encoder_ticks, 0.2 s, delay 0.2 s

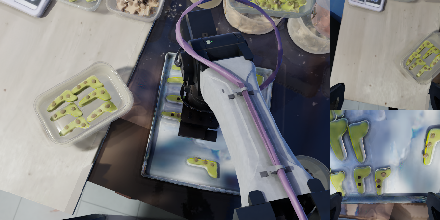R joints 23 115 90 -67 0 111, 342 -105 112, -3 -2 -100, -100 -3 3, 88. L joints 13 75 91 -78 5 11, 278 300 328, 47 2 -88, 2 -100 -1, 90. Camera 156 -74 756, 26 6 -96, 21 -98 0
2311,3352,3073,1286,2049,3314,88,2201,2899,3078,1160,2108,2172,90

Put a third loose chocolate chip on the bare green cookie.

2301,3269,3022,1266,2049,3302,89,2201,2899,3078,1160,2108,2172,90
